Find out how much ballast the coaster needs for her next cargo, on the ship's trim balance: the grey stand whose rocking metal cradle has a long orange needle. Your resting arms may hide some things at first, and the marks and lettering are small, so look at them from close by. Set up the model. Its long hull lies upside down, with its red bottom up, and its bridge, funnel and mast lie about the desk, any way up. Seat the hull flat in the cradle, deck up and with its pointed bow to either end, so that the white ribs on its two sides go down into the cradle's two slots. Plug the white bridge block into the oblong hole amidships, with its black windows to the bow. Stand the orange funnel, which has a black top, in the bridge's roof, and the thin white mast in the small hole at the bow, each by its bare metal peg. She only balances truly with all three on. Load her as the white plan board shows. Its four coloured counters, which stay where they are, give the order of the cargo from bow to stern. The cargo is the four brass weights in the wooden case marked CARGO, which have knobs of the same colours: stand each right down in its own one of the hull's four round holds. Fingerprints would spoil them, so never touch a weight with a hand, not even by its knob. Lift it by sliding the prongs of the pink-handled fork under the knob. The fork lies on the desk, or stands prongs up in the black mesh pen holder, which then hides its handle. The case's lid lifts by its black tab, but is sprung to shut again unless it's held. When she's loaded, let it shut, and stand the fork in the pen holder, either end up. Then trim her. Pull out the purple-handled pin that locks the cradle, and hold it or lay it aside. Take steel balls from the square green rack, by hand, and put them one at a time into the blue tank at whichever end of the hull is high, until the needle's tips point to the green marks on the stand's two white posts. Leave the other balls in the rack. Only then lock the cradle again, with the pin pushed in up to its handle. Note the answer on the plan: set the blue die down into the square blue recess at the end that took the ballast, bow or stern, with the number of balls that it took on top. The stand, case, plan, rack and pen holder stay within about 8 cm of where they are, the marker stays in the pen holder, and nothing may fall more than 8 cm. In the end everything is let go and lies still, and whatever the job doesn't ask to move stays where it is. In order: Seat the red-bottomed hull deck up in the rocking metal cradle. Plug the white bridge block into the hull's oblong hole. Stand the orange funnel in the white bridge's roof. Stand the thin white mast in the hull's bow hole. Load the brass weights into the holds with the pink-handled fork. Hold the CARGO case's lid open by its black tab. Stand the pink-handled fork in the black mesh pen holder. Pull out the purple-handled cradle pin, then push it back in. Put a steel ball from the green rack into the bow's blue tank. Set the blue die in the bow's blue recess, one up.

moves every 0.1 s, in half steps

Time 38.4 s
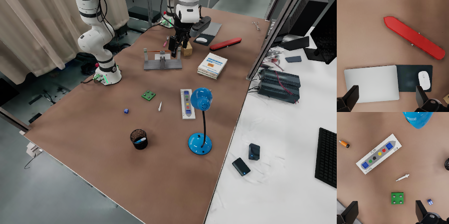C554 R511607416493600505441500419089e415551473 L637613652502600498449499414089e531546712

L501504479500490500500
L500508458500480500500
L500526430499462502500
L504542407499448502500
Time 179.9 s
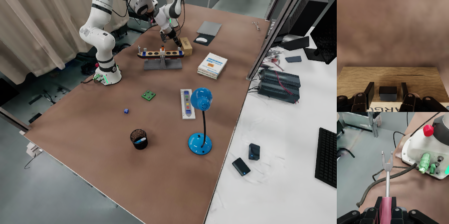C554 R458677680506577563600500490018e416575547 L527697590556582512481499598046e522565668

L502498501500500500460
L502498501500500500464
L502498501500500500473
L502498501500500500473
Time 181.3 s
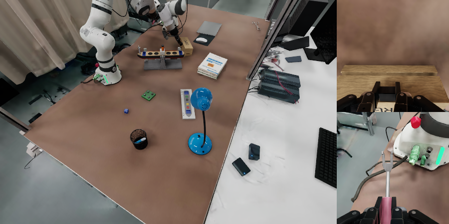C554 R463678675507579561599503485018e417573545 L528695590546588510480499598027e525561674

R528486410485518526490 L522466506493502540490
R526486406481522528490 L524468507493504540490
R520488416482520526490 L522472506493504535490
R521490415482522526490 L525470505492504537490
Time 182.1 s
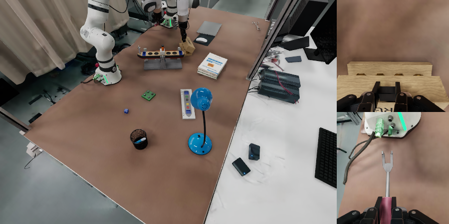C554 R475676652501588548590521461018e417565536 L534688591509600503480499598027e530554688

R514492434481520521490 L526480506493504531490
R520492428479522520490 L531480507493502535490
R521490422477526523490 L534480509491504539490
R515492437480520518490 L528484507492504533490
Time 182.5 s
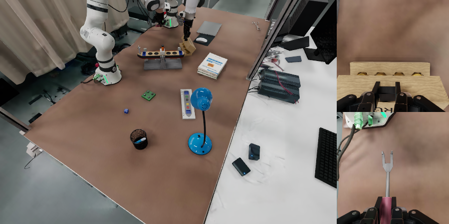C554 R480676641496592539580526446018e416563533 L539685592488599498480499598027e534553692

R520490431477524519490 L533484508493504535490
R524490428476526521490 L533486508493504540490
R518490443479522515490 L526490506496504535490
R525488438479524515490 L529490506494504541490
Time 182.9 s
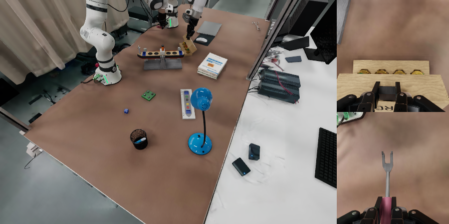C554 R484676631493595531570527434018e417562531 L544683594473596493479501598027e539553695

R528488433475528518490 L529492506494506545490
R522488448479522515490 L521494503495506539490
R529486440477524514490 L526494504495506544490
R532486435475526515490 L526496504493506547490
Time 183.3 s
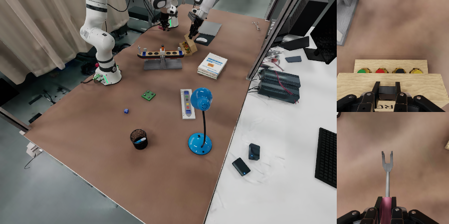C554 R489676621490597523558525423018e418561530 L549682595457590491479500598027e547556696

R526488445478522513490 L520496502493506543490
R531488440477524514490 L522498502491506546490
R534490434476528513490 L524500503492506549490
R531492444477524512490 L518500501493506543490
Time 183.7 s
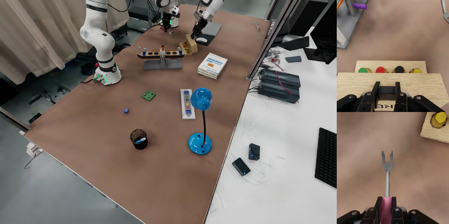C554 R492675613487598516547521414018e419561529 L553682595444582488479500598027e556561698

R537494438477524512490 L518500501492506542490
R540496433474526512490e530518501 L516500500493506540490
R537498438475524511490 L512500500493506535490
R540498437478522510490 L508500498494506529490
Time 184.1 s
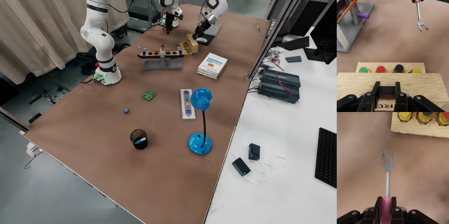C554 R498674601484598507533512406018e421562528 L557683596431571486480500598027e566569699

R536498447480520509490 L504498498495504525490
R531496451481518508490 L499498497495504520490
R526496464484512507490 L498496496497504517490
R522496471485510505490 L495496497497504512490
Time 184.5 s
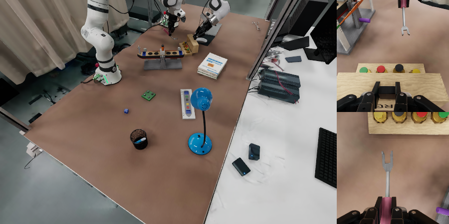C554 R502675594482598503525508403018e423563527 L558684597427567485480500598027e569572700

R519496476488508504490 L493494496498504511490
R518496478488506504490 L491494495498504511490
R515496479488504504490 L491494495498504511490
R515496479491504504490 L491494495498504511490
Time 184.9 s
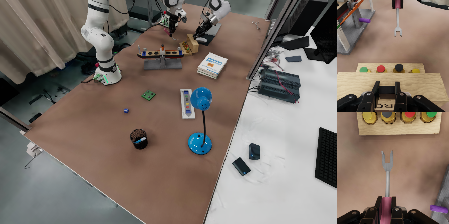C554 R504675590481598500521505402018e424564527 L559684597426566485480500598027e570572700

R513496487491502504490 L491494495498504511490
R513496487491502504490 L491494495499504509490
R511494486491502504490 L491494495498504508490
R514496485491502504490 L490494494499504506490
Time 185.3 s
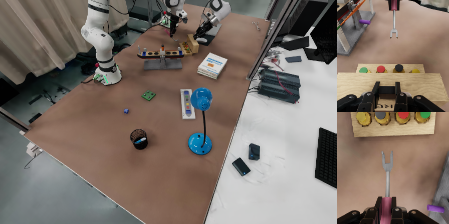C554 R505675588480598499519503402018e425564527 L559684597425564485480499598027e571574700

R512496488493502503490 L489494496500504504490
R509496493493500503490 L487492495
R507494497493500503490 L487492495
R504494498493500503490 L487492495
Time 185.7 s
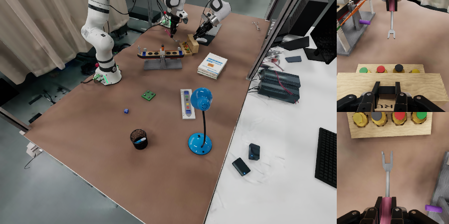C554 R506675587480598499518502402018e425564527 L559684597425564485480499598027e571574700

R503494499493500503490 L487492495
R503494499493500503490 L487492495
R503494499495498504490 L490494494
R504494500 L491494495
R505496499 L494496494
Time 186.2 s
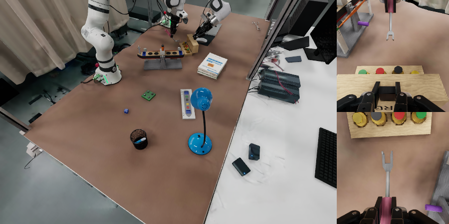C554 R506675587480598498518502402018e425564527 L558683597424564487482499598027e571574699

R505496499 L496496495
R505496499 L498498496
R504496500 L500498496
R504494500 L500498496
